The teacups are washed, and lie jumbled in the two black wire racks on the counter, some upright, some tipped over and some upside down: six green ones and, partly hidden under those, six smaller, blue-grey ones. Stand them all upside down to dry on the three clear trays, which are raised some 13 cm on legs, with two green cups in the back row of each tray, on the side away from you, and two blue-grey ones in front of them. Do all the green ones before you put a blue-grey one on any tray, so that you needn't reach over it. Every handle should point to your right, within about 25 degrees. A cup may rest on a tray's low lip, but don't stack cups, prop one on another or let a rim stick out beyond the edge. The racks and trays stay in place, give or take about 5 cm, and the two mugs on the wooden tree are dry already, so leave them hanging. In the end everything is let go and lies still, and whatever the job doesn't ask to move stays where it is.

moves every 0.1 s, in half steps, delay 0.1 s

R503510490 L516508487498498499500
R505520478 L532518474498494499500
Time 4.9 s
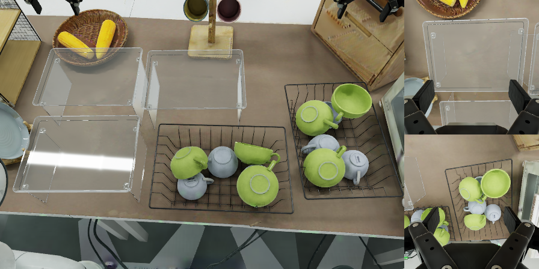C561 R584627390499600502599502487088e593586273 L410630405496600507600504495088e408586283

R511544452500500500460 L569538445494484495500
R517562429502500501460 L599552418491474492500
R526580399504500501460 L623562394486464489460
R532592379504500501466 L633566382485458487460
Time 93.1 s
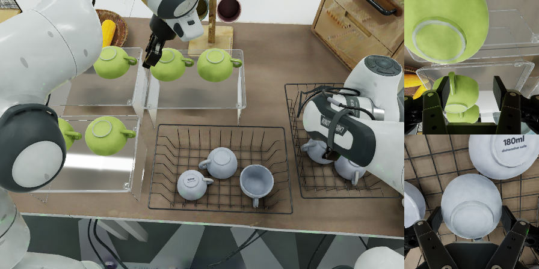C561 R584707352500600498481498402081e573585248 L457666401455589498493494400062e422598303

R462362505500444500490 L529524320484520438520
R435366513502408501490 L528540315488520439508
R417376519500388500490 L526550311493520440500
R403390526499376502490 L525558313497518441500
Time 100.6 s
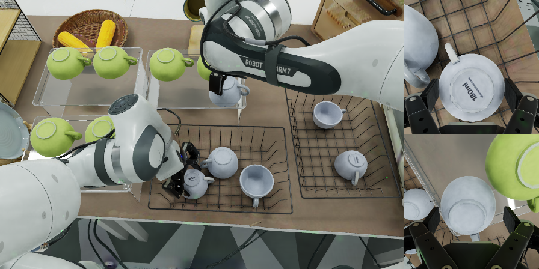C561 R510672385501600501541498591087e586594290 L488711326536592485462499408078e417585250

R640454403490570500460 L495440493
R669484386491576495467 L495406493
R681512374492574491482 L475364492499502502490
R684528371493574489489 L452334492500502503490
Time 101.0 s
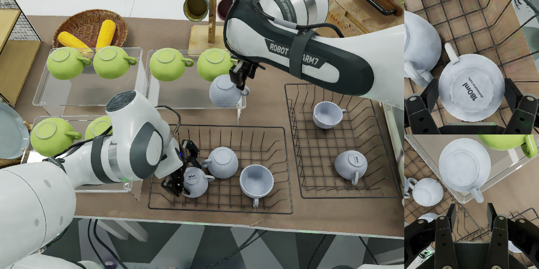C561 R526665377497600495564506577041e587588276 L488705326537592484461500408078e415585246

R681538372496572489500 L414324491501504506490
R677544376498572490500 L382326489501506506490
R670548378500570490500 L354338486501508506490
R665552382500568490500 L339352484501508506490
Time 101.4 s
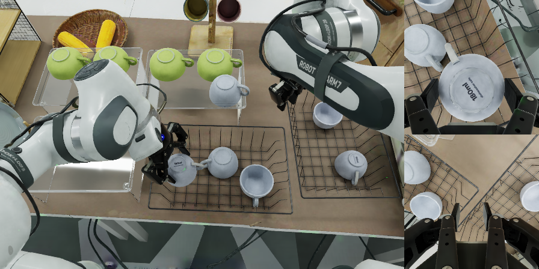C561 R552670361499599489585507553036e582583254 L479682327537592483457501410078e410589231

R659556382502566491500 L327370484501510506490
R654560386501566493500 L321384482501512506490
R650564387501564493500 L319430483501512506490
R646568389499562492500 L319472483499512504490
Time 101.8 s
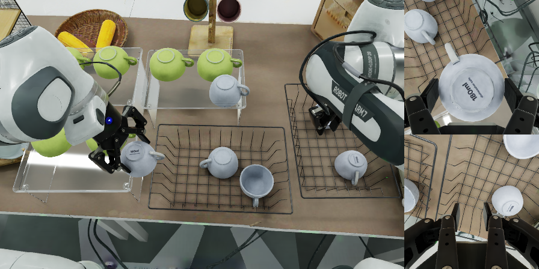C561 R577677346499599486596504526035e577584239 L455665326535592483453502412078e406593221

R635578393501556493500 L372522483496510505490
R624588397501552493500 L423558483496506505490
R580592421502538494500 L464564481495504506490
R543592445502524494500 L480556486498502506490
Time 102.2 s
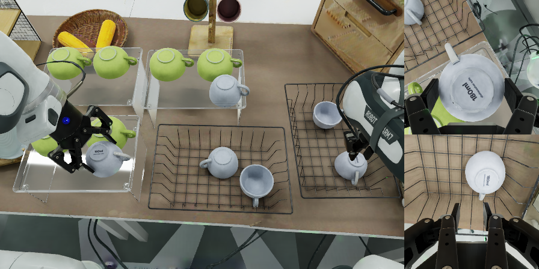C561 R597689332498599484600502502035e574586231 L438666325535592482449502414078e404595219

R513572469504516495500 L482534493499500507490
R500552482503512497500 L484518497501500506490
R492530491501510498500 L486506499
R491516495501508498500 L486502499
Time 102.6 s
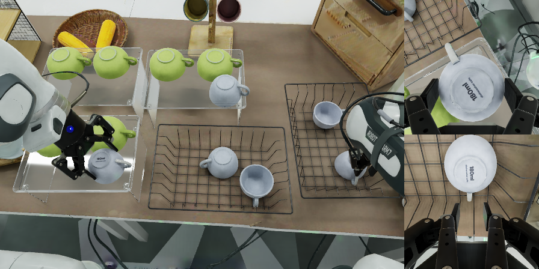C561 R602699327499599485600500497035e573587231 L437671324535592481449501414078e404595219

R490508500503508500500 L486502499
R490506500503508500500 L486502499
R490506500503508500500 L486502499
R491506498502508501500 L486502499
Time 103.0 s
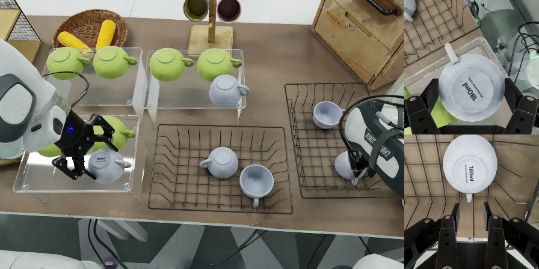C561 R602700327499599485600500497035e573587231 L437672324535592481449501414078e404595219

R490506497500508500500 L487502500
R490506497500508500500 L490500500
R491506498500508500500 L493498499
R491506498500508500500 L496498499
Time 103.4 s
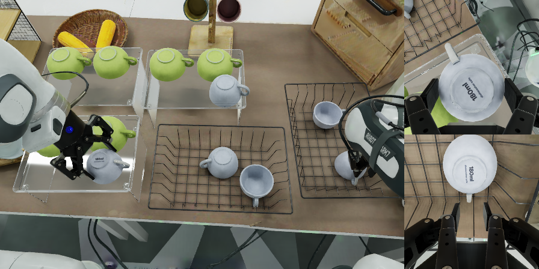C561 R602700327499599485600500497035e573587231 L436672324533592481448501415078e404595219

R490506497500508500500 L496498499
R491506498500508500500 L496498499
R491506498500508500500 L496498499
R491506498500508500500 L496498499
R491506498500508500500
R491506498500508500500
R491504498502508501500
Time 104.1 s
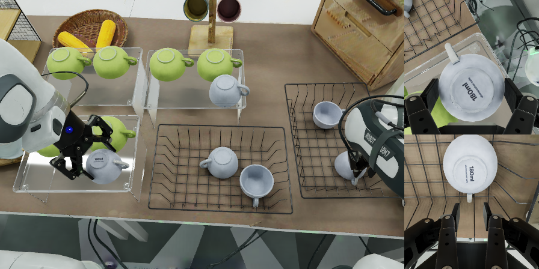C561 R602700327499599485600500496035e573587231 L436672324533593481448501415078e404595219

R496502499
hold
hold
hold
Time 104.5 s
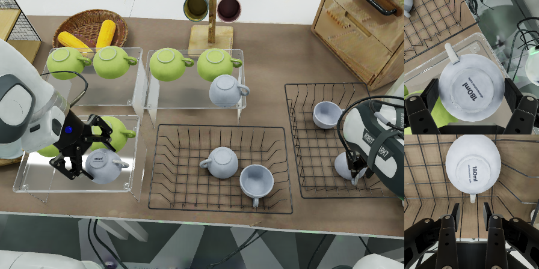C561 R600701327498599485600501494035e573587231 L436672324533593481448501415078e404595219

hold
hold
hold
hold
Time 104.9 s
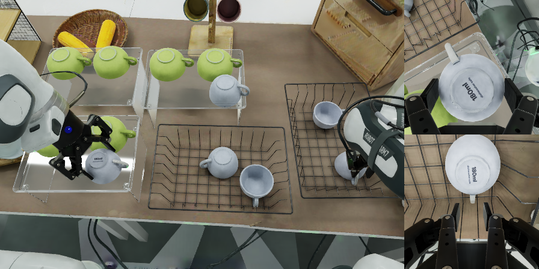C561 R601701327498599485600501493035e572587231 L436672324533593481449501414078e404595219

hold
hold
hold
hold
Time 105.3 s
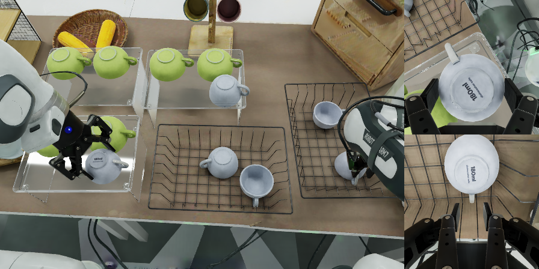C561 R601701327498599486600501493035e572587230 L436672324533593481449501414078e404595219

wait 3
R498512499 L501510498498502499490
R497522497 L503520497498504496490
R498536496 L504532498498506496490
R498544496 L506540499498508493490
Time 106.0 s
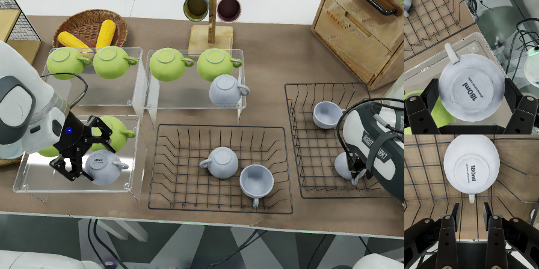C561 R601702326499599486600500493035e572587230 L435673324533592480449500414078e404595219

R497546497 L506540505501508493490
R496546499 L509536508502508494490
R494538501 L511526509502506494490
R496532502 L512518510501506496490
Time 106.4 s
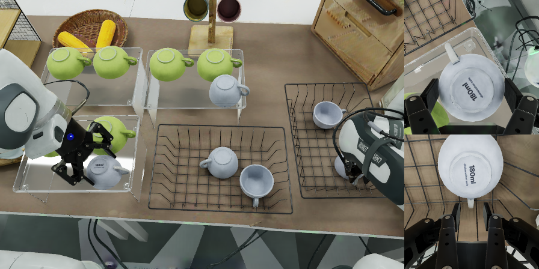C561 R601708325499599486600500493035e572587232 L435678323533592479448499415078e404595219

R495526503 L514510509501506496490
R495524503 L514508509501506496490
R495518503 L514506509501506496514
R495512503 L514506509501506496510
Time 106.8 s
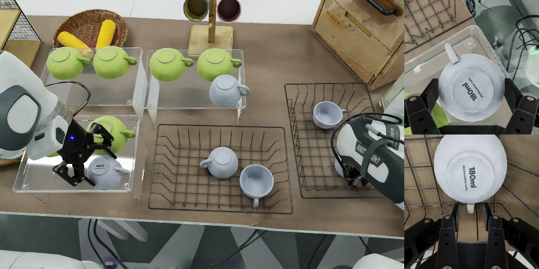C561 R601711324499599486600500493035e573586234 L435679323533592479448499415078e404594220

R496508505 L514506509501506496510
R496506505 L514506509501506496507
R496506505 L514506509501506496500
R496506505 L512506507501504496500
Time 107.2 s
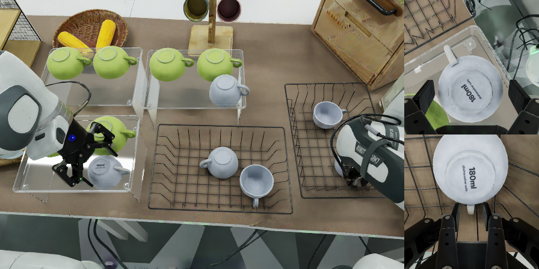C561 R601711324499599486600500493035e574586234 L435679323533592479447500415088e404594220

R496506505 L511504506
R496506505 L505502504
R496506505 L503498503
R496504505 L503498503
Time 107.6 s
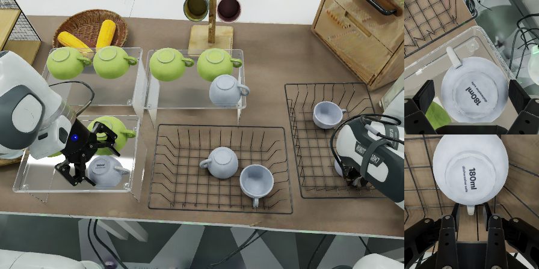C561 R601712324499599486600500493035e574586234 L436680324533592479446500416088e403593221

R496502505 L503498503
R496498505499500502464 L503498503
R496494505499500502464 L503498503
R496494505499500502466 L499484504
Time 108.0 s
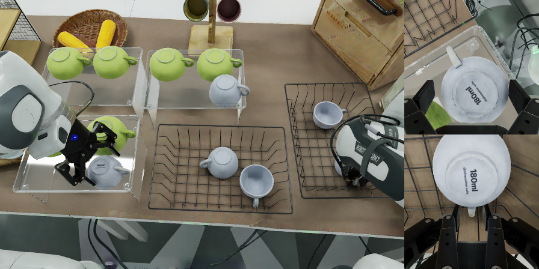C561 R601712324498599486600501493026e574585235 L436680324534592479446501416088e403593221

R498494506499500502482 L495470506
R498494506499500502491 L488438511501502498500
R498494506499500502491 L483408512503504500500
R498478506499500502491 L532412493528518507460
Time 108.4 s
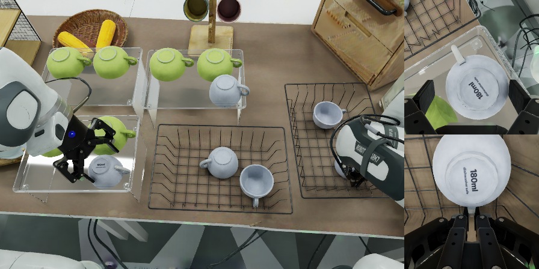C561 R601712324498599486600501493009e574585235 L436676326535592481446503416088e402594220

R498464506 L578428474551532516460
R497430503 L627464449566540526460
R498402499 L655494438578540531464
R486360504 L657522435577532532480
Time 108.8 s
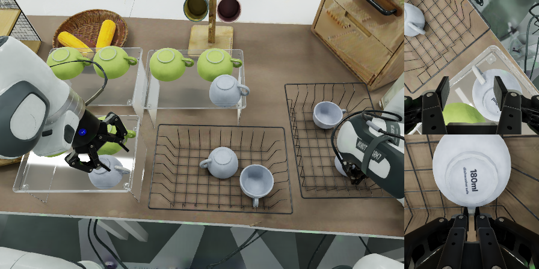C561 R600709326497599485600502492009e574586234 L449666325528596495432517428052e399599213

R472330508 L649538439574526533489
R434324526 L637546450567522535500
R403332539 L633546462562520535500
R373356553 L633548470556520536500
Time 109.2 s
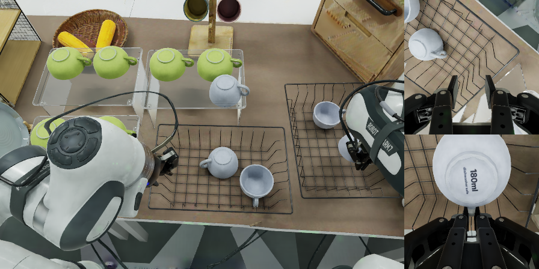C561 R595689330496599486600503493009e571588228 L475670315514595527417527451036e394610201

R354378564 L637548475552520538500
R342402572 L640548481547518541500e607484505
R336416580494498501491 L645548485543516543500e632482510
R332430584495478503491 L644550495538514542500
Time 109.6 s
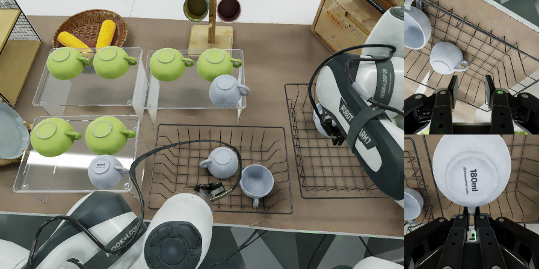C561 R574672340500599489600500494009e571588229 L495677309503586552408522469036e400612199

R330436590495460506491 L642550503534514541500
R331444592496436505491 L631556517528512536500
R336448595497422503491 L621560527523508532500
R338458600497404500491 L577562545513504521500e623500539
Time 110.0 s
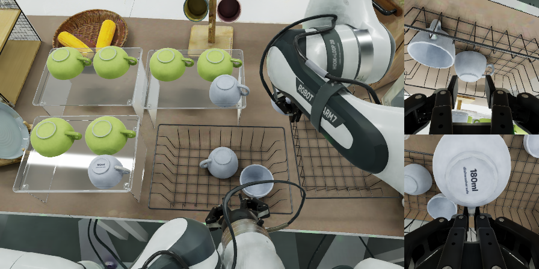C561 R548664352500600491599501515009e576585243 L514685307494574567402509481036e419613199

R337464604497392500491 L539564560507500514500e595494542
R336474608496382499491 L511554556502498507500
R334482610493374499491 L497544544
R341496608490374497491 L497530526
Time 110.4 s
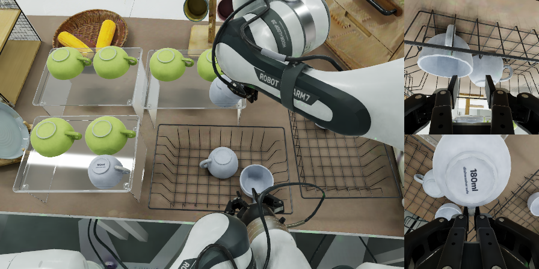C561 R523660364507600497577496564009e582586266 L522692314490570570401503484036e433614202

R347508607488376495491 L496522515
R361528600487388494491 L495518509
R371544593486396491491 L494516508
R416566568488430493491 L494514508
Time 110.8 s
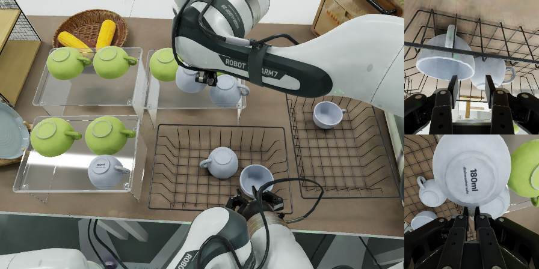C561 R500661377511599501526496597009e580598294 L522694315490571570401503484036e435614204

R455580546491460495491 L495514509
R490566528494482495491 L495510509
R508542522499490494491 L495510509
R509514520504492495491 L495510509
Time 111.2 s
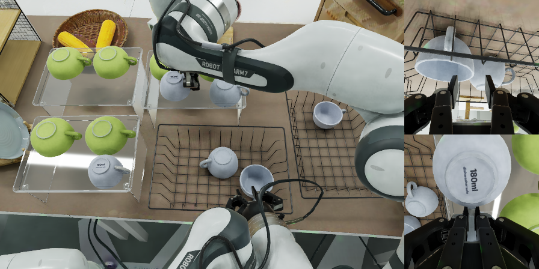C561 R491674382512599497505502600009e572610305 L522694315490571570401502484036e435613204

R507498516505492497491 L495510509
R507494514505494497491 L495508509
R507494514505494497491 L496508507
R507494514507494495491 L498506506
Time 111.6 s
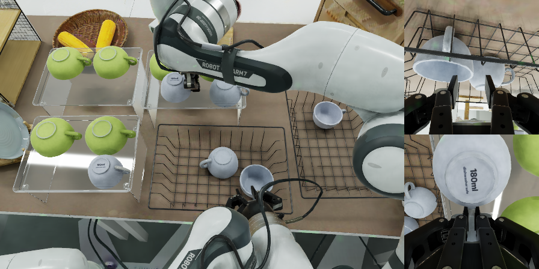C561 R491675383512599497505503600009e572611306 L522695316489571570401502483036e435613204

R507494514507494495491 L499504502
R507494514507494495491
R507494514507494495491
R507494514507494495491
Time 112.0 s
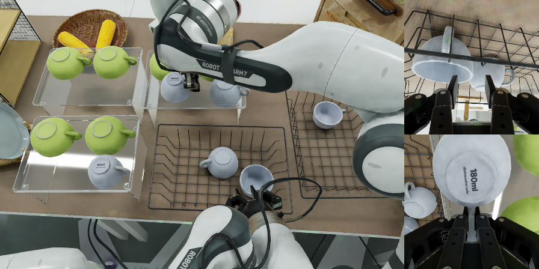C561 R491675383512599497504503600009e572611306 L521695316489571570402502483036e436613205

R507494511505494497491
R505494509
R503494505
R505494504
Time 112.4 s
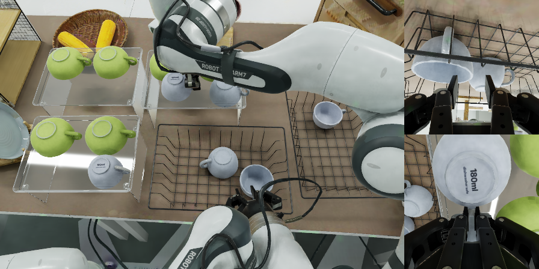C561 R491675384513599499502501600009e572611306 L521696316489571570402502483036e436613205

R504494501
R504494501
R506504502 L498508509
R507514501 L497516516
R510526500 L496526527500500497500
R510536498 L493532533
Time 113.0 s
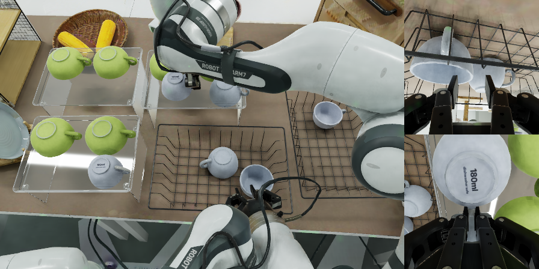C561 R491676385513599499502500600009e572611306 L521697317489571570402502482036e437613206

R511538496 L492534535
R509534495 L492534532
R511526496 L494528523
R509518495 L496522517
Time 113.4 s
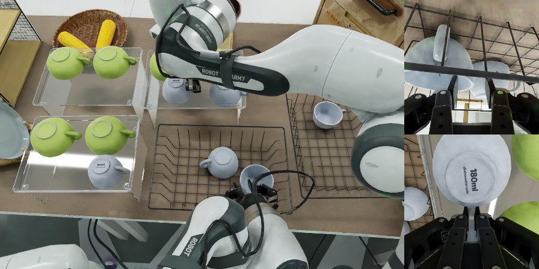C561 R491680385513599500501500600009e572611306 L521701322489571570402503482036e441613207

R509512495 L497516513
R508510496 L497514510
R508508496500502497521 L496510507
R508508496500502497521 L496508505
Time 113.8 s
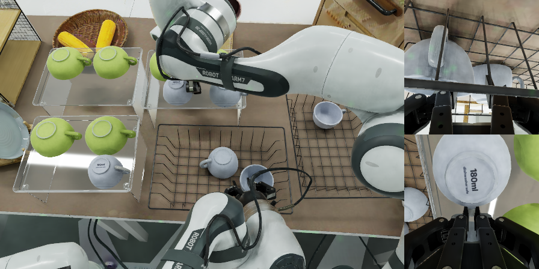C561 R491681385513599500501500600009e572611306 L520704325489571570402503482036e443614209

R508508496500502497521 L496504502
R508508496500502497511 L496504502
R508508496 L497502500
R507508495 L496502502
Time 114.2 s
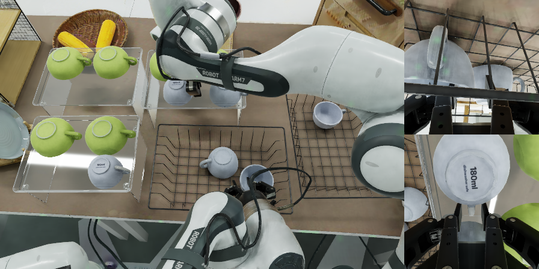C561 R491681385513599500501500600030e572611306 L520704325489571570402503483036e443614209

R507506495 L496502502
R505504494 L496502502
R504502495 L496502502
R504500495 L496502502
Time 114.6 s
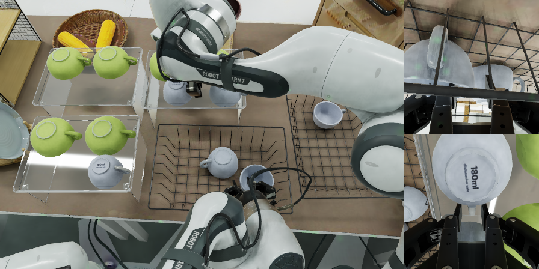C561 R492682385514599499501500600030e572611306 L520704325489571570402503483036e443614209

R503500497 L497502500
R503500497 L497500497500500497464
R503500497 L498498496500500497464
R503486497 L498498496498500499464
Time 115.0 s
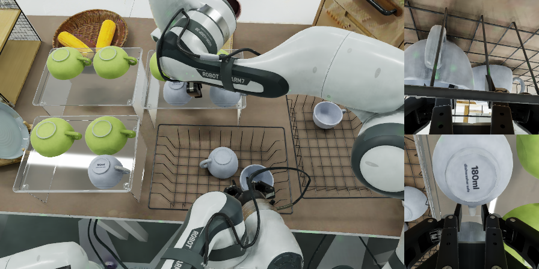C561 R492682385514599499501500600030e572611306 L520704325490571570402503483028e443614209

R500472497 L498498496500500500480
R497438497500506500500 L498498496500500500490
R495406496502508501500 L498498496500500500490
R502382488495542512500 L498484496500500500490
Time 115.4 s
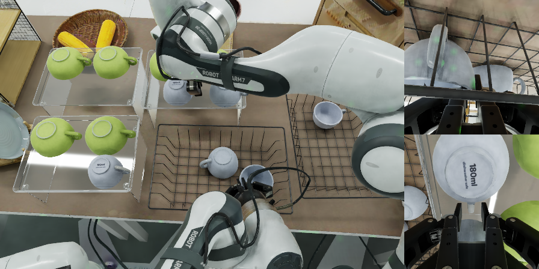C561 R492679385514599500501499600030e573610306 L520704325490570570402503483010e443614209

R508372478491576524500 L498470496
R521376468480600533508 L498438496
R536382465474612535508 L497408495
R546390463464614535507 L495366493499496492490
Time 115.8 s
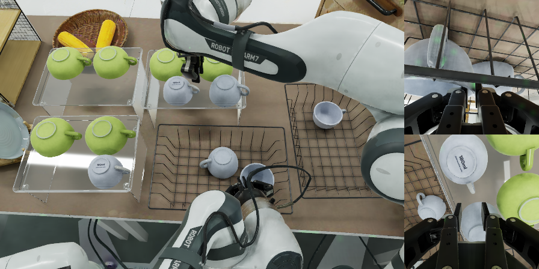C561 R493662384502600495536504593034e575606303 L521701326491570571402505482010e442613209

R546398457458614533500 L494338492498490483490e423460496
R545408449449612531500 L491318495496478458490e408462492
R542412446443610528500 L486310499495468434490
R542416446436606525500 L480330502487458412490
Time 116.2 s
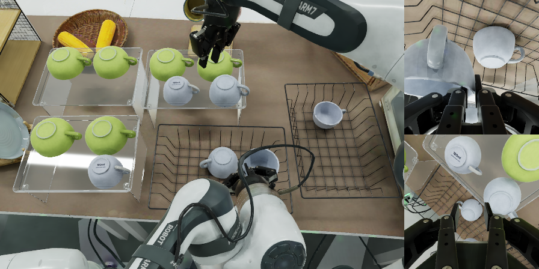C561 R500646381476595481577531556038e585600298 L520679327497571571405519476010e433609207

R542418446433602522500 L473352501483452398490
R539420444424598517500 L469380503475452392490
R540422442418594515500 L469394506475452389490e403494485
R539424437409588510500 L468410507468452388490
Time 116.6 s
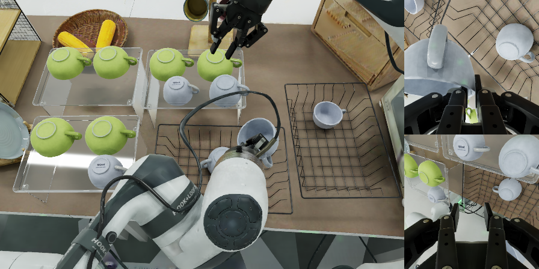C561 R506634376450581469586551496038e593594291 L518659330517575564433557452010e420605208

R539426437406582508500 L468420507461452387490
R535430433401576501500 L471430507451456390490
R529434430398572499500 L474438507443458393490
R509452420399562494500 L478446508435460397490
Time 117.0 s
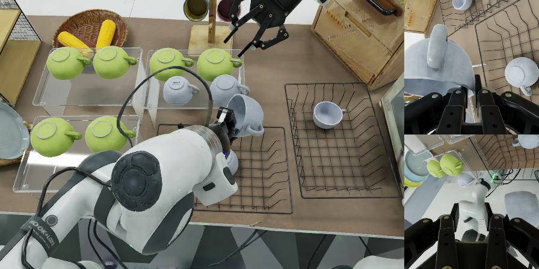C561 R512624369431560460569539440038e597590284 L512649334543571556485567427010e409601210

R493468411403554492500 L482452509428462399490
R465494417434536492500 L484458510421464404490e404462576
R446514424461522494500 L487460510416466407490e411468574
R447516438481510495500 L489462507417472419490
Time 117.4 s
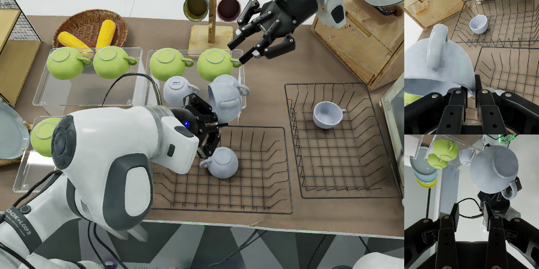C561 R512620360422543456552506415038e595587276 L506646339565562544529533410010e397596218

R453512456493508496500 L492460506420476427490
R466502475496506499500 L500460497436484445490
R476494488 L506456489452492458490
R482488493 L512454482472498471490
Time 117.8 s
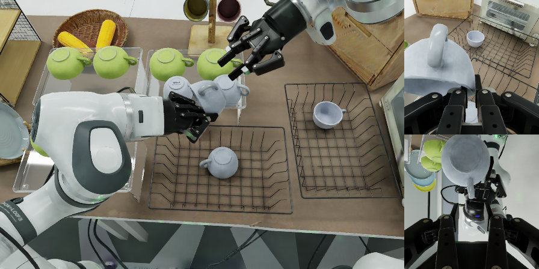C561 R507624354422543455550500413038e592585270 L502647343577554534548487413010e391592227

R484486494 L519450477485504477490
R485484496 L522450474493506484490
R485484496 L522450474497508485490
R484482497 L522452474499508486490
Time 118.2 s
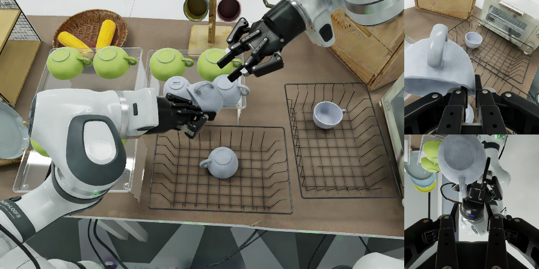C561 R507624354422543455550500413038e591585270 L501647344578553532550478416010e390592228

R484482497 L520452475499508486490
R485482496 L520452475499508486490
R485482496 L519452477500508487490
R485482496 L519452477500508487490
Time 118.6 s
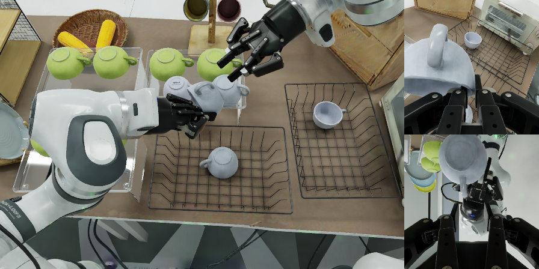C561 R507624354422543455549500413038e591585270 L501647343579553532549477416010e390592228

R485482496 L519452477500508487490
R485482496 L519452477500508487490
R487486497 L519452477500508487490
R490492497 L519452477500508487490
R494496498 L517454480499508489490
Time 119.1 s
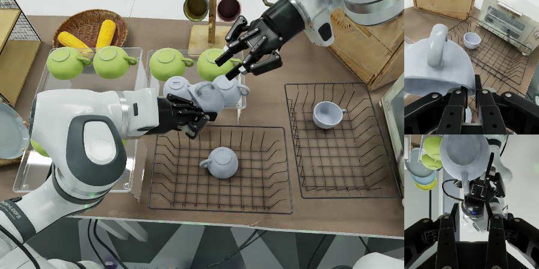C561 R506623354421542456549500413038e591585269 L502646343579552531549476416010e390592228

R496498499 L510462485502506491490
L504476493501504496490
L501488496
L503494497
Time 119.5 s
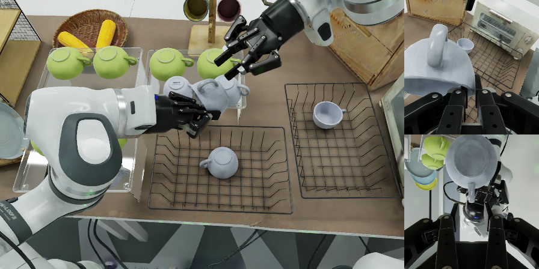C561 R505622353421542456549500413038e591585269 L504642341582549529546475415010e388593227

L501494498
L501494498
L501494498
L501494498
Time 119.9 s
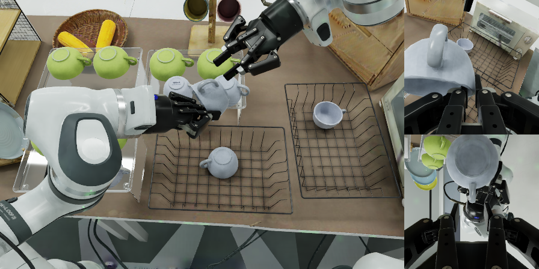C561 R505622353421542456549500413038e591585269 L504641341582549529545474415010e388593227

L501494498
L500494500
hold
hold
hold
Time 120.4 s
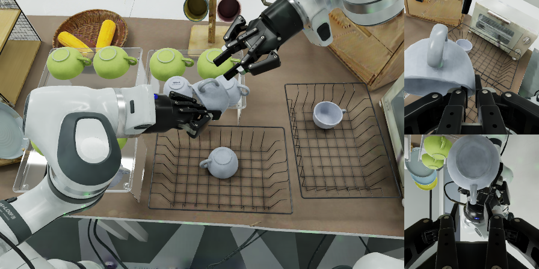C561 R505622353421542456548500412038e591585269 L504641341583549529545474415010e388593227

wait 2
R491504492498502499500
R480506486497504500500
R467512478496508499500
R459516474496508499500
R458520473498506499500
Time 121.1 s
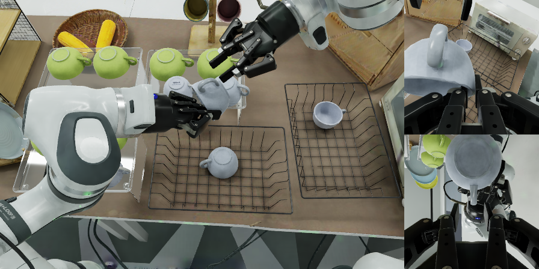C561 R502623352419540456547498412038e589584268 L504641341583549529545474414010e388593227

R459522474
R468518479
R474514484
R483508489
